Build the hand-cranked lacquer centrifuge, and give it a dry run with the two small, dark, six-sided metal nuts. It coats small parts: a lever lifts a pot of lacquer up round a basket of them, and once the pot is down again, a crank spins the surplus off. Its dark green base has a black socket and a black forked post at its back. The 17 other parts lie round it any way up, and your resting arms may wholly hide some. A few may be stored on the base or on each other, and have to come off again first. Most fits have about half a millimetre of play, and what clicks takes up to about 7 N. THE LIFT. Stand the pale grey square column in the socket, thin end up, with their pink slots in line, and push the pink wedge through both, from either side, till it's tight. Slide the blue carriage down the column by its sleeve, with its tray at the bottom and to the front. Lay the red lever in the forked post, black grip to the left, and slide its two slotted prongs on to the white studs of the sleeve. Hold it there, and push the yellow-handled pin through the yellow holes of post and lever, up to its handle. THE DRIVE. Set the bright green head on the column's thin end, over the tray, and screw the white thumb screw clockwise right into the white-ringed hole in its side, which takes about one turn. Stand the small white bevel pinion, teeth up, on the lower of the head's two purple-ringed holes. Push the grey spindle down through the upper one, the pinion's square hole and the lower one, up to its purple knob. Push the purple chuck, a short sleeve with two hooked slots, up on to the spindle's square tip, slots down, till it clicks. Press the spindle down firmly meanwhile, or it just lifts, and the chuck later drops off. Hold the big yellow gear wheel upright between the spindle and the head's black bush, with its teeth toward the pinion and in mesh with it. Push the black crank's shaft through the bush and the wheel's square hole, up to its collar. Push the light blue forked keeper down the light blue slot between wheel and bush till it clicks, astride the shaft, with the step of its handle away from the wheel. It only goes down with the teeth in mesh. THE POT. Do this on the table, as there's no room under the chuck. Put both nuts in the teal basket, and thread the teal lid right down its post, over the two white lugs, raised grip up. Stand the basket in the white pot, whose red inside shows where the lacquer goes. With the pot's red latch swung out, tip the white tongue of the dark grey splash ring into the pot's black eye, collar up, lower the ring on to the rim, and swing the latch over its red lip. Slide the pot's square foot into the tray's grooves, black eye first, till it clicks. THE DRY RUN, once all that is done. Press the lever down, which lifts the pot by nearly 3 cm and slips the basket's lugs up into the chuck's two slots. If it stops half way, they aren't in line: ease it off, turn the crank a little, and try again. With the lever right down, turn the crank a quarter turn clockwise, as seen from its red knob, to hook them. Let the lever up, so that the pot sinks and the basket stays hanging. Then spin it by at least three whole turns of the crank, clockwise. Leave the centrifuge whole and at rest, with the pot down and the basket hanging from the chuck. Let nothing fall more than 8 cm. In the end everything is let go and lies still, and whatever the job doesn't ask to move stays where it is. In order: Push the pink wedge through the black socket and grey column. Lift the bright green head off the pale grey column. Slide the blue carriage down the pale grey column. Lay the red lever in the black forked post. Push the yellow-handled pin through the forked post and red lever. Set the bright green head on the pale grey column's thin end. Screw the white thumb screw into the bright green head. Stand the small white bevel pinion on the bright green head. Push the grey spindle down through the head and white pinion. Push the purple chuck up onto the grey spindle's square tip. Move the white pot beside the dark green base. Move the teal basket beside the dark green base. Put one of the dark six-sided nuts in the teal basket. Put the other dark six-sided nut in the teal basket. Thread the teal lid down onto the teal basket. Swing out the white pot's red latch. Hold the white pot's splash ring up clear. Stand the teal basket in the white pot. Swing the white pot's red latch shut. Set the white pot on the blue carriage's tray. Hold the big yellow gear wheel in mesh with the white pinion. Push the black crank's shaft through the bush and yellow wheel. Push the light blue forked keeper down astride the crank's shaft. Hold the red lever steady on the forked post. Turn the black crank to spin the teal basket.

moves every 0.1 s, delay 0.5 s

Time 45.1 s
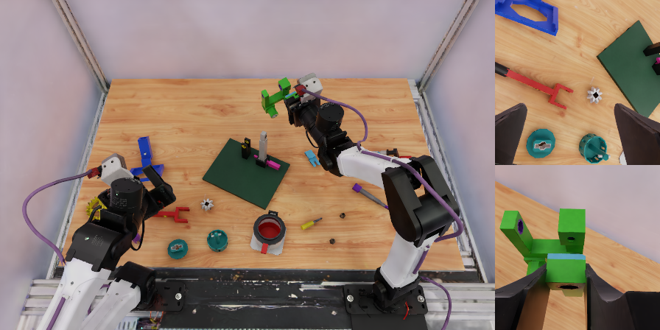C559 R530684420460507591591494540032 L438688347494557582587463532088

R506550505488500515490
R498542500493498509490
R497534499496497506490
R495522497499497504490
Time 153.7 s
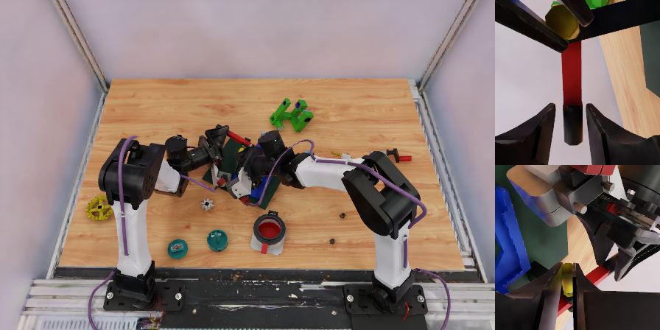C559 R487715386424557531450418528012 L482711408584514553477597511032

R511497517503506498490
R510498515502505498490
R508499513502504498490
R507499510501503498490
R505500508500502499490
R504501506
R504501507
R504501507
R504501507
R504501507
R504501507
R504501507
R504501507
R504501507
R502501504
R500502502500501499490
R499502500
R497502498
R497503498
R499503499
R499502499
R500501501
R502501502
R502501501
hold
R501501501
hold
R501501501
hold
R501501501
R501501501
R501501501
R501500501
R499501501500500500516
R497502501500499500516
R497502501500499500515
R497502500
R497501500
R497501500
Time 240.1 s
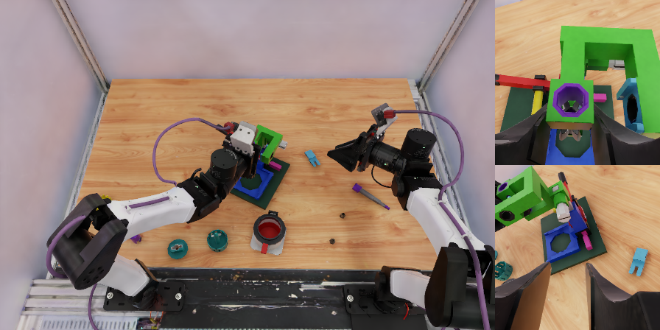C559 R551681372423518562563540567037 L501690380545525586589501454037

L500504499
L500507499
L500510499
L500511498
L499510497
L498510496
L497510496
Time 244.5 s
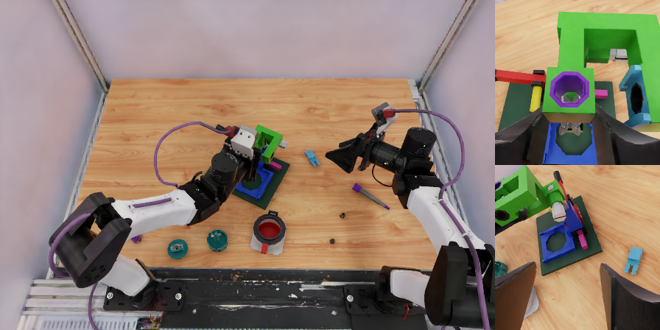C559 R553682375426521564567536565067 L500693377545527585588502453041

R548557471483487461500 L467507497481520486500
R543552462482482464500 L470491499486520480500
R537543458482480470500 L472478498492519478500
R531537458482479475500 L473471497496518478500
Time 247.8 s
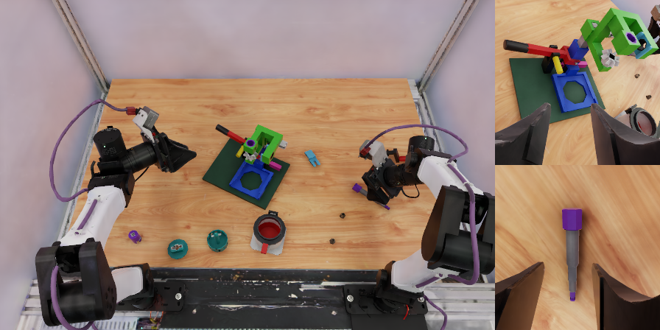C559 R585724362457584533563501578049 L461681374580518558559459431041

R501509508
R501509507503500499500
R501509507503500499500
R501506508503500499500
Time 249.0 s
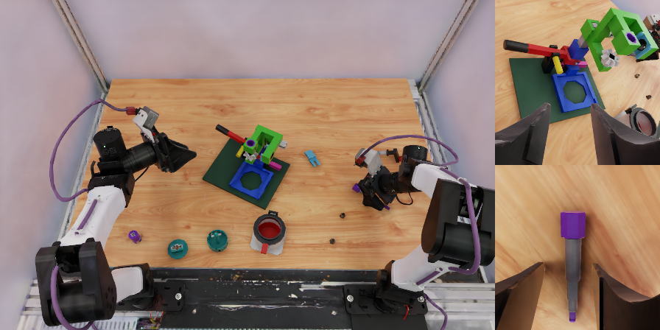C559 R584731363457583535562499578049 L461681374579518558560459431041

hold
R500500500500500500460
R500500500500501500460
R500500500500501500467
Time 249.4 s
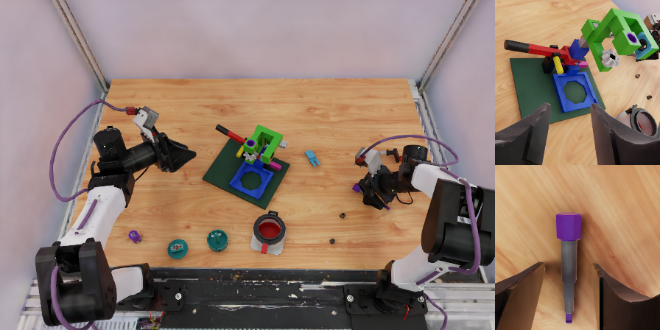C559 R585731364458583537562497578049 L461681374579518558560459431041

R500500500500500500491
R500500500500500500491
R500500500500500500491
R500500500
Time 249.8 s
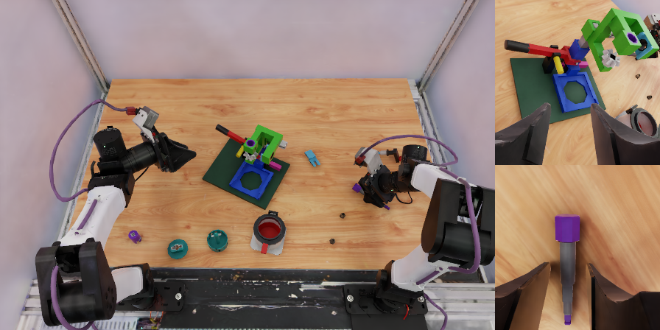C559 R585731364458583537562497578014 L461681374579518558560459431041

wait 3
R500490498499500500490 L507494502502499500520
R500480497498500500490 L514486505504499501520
R497463503501502502490 L525474506507499500514
R494447511504503503490 L534462506510500499500
R482434525512504507490 L542450501513500496500
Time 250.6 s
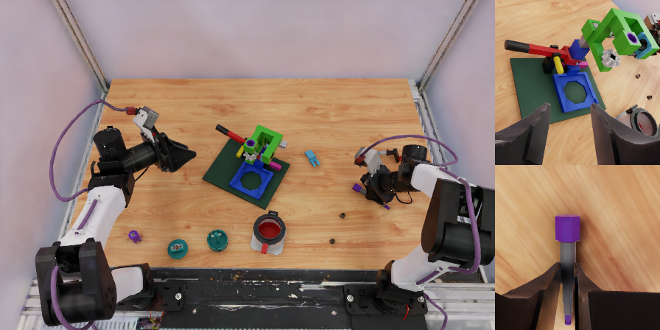C559 R585731364458583537562497578014 L461681374579518558560459431041

R469429533517505511490 L547441498515499493500
R455428532519504517490 L550432490515499489500
R448424532521503521490 L551427486515500486500
R445416531522501524490 L547424479514500483500
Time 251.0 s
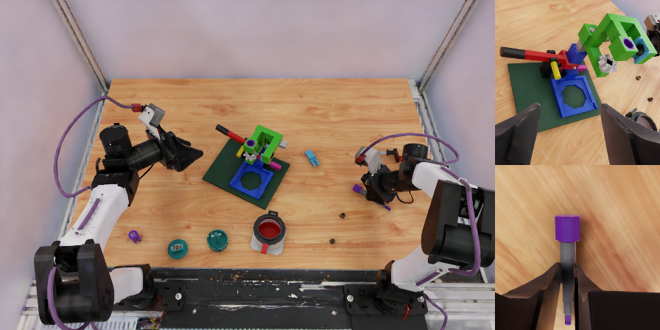C559 R584726364458583536563498578014 L468677375580517558559462429061

R444410528523499526490 L544423474513500481500
R443405520522496527490 L537425469510501479500
R442404511521493527490 L532426466509501478500
R443402501520491527490 L523431468507501478500
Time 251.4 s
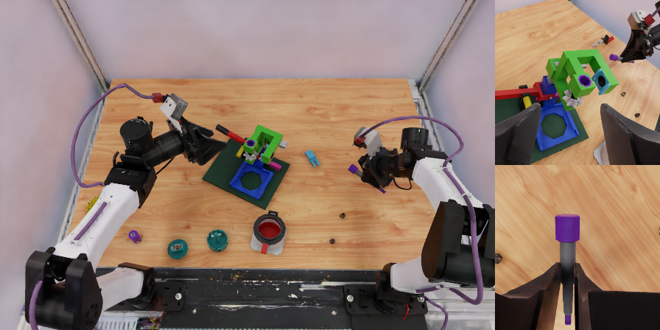C559 R572708372451571550566493575014 L487659370585503553552469420061

R444401493519489527490 L518437469505501479500
R447401483517487527490 L517451480503501483500
R449401476516485527490 L519461488503500486500
R455406469515484525490 L519476498501500490500
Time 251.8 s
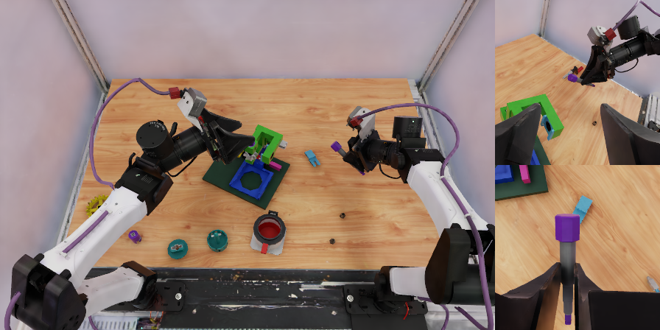C559 R558690377438553558566494575014 L501642361587487548543470415061

R460411464514483523490 L519490504500499494500
R467419463513484519490 L511496506499499496500
R473425463512485517490 L504493503500499496500
R479435466511487514490 L499488500501499495500
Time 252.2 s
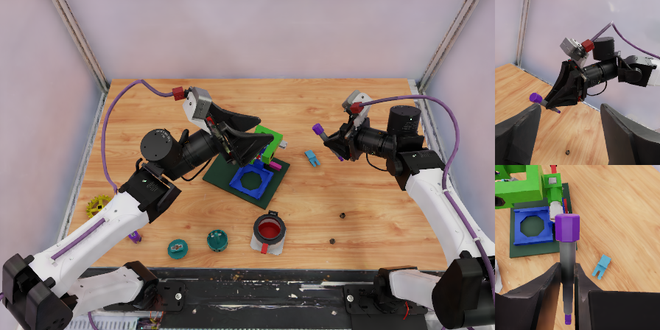C559 R542669373423530556559500581014 L508628352586473543535469411061

R484443468510489512490 L498486498502499495500
R489453474509492510490 L498488498502499495500
R493459479508494508490 L498489498501500495500
R497466486507496506490 L498491498501500496500
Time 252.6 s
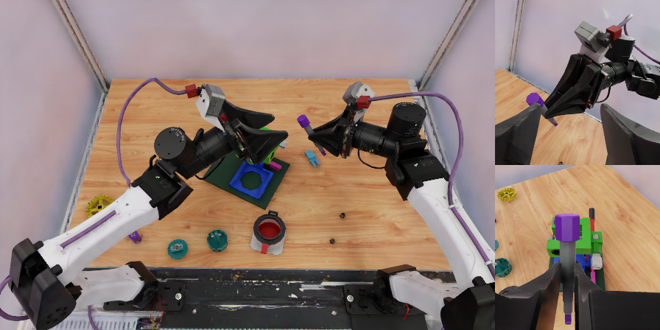C559 R531650364412510545546503589014 L514629353586473543534467412061

R499472491507498504490 L499494498501500497500
R500475494507499503490 L499497499
R500476495507499503490
R501476495507499503490
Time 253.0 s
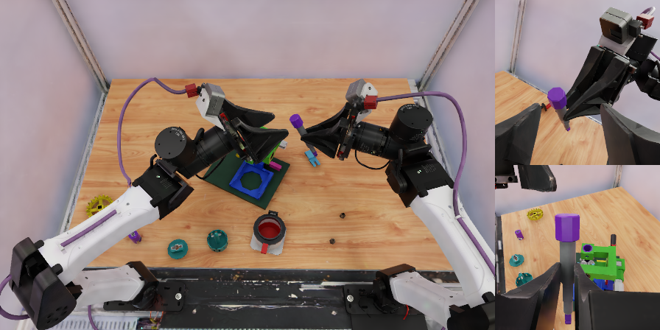C559 R526641356407501537537504593014 L513627353585470544534468412061

R501477495507499503490 L500502500
R501479496507500502490 L500503500
R501487497505500502490 L500503500
R501494499 L500503500
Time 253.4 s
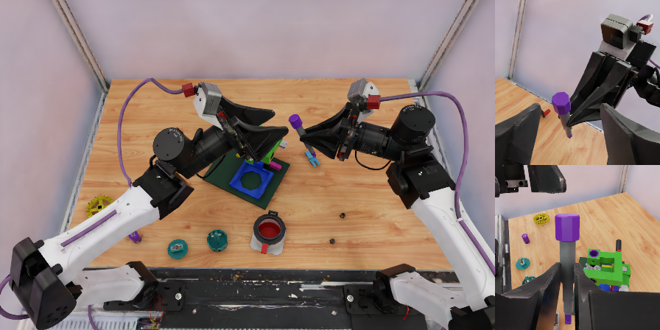C559 R526640355407500536536505593014 L513625353584467544533468411061

L500502500
R500503502 L500502500
R500504502 L500503500
R500505502 L500502500
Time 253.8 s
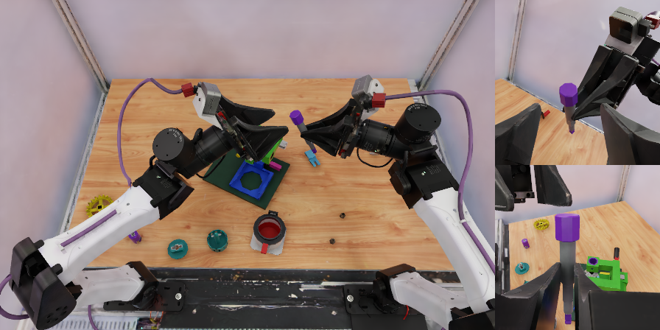C559 R526634354407496535535500594014 L513625353584467544533468411061

R500505502 L500502500
R500505502 L500503500
R500504502 L500503500
R500504502 L500503500
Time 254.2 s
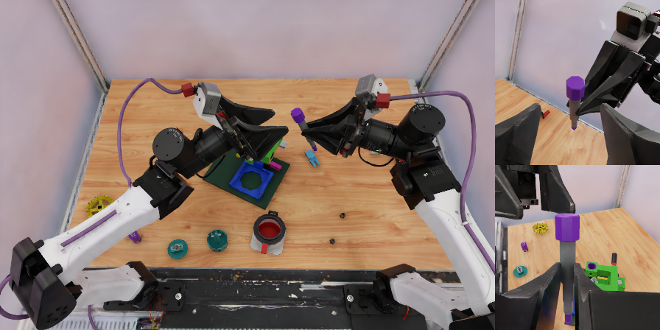C559 R526633354406495535535499594014 L513624353584467543533468411061

R500504502 L500503500
R500504501 L501503500
R500504501 L501504501
R500503500 L501503501
R500503500 L501503501
R500503500 L501502500
R500503500 L500502500
R500502500
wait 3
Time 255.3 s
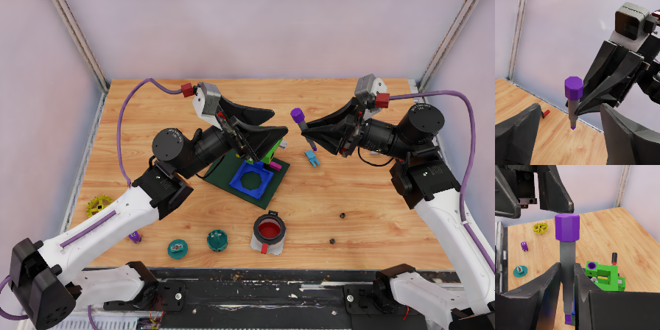C559 R526634354406495535535499594014 L513625353584468544533467412061

hold
L506498502500500500494
L512498504500499500494
L518497506
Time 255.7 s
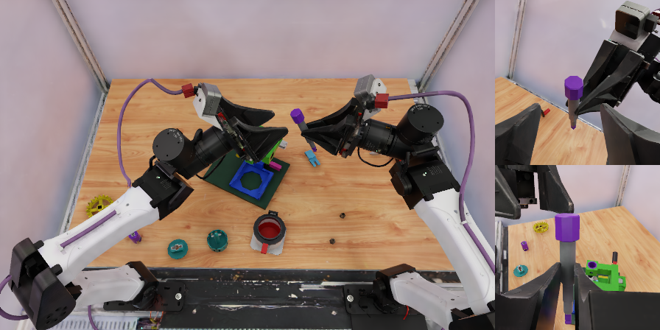C559 R526634354406495535535500594014 L513625353584468544534467412060

L520494508500497500500
L513489508501496499500
L509486507503496498500
L507487507503497498500
L508489508503497499500
L510490508503498499500
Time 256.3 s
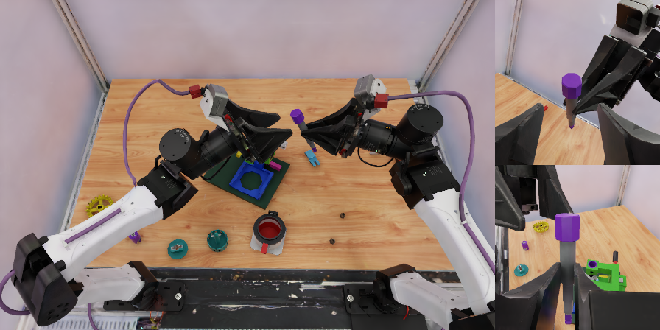C559 R526634354406495535535500594014 L518628353585471544533465412055

L509488506503498498500
L509487506503498498500
L507487505504498498500
L504486504504498497500
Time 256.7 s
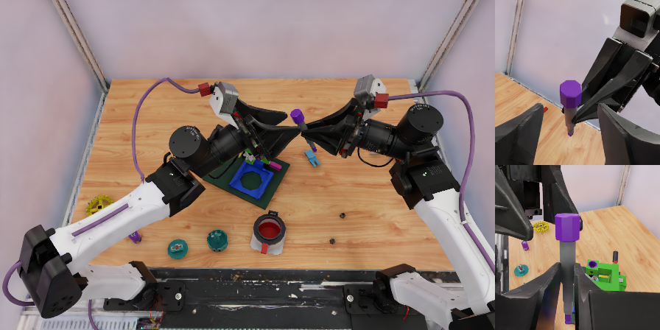C559 R526634354406495535535500594014 L520628354584471545535465413055

L502486503504498497500
L501485502504499497500
L501485502504499497500
L501485502504499497500
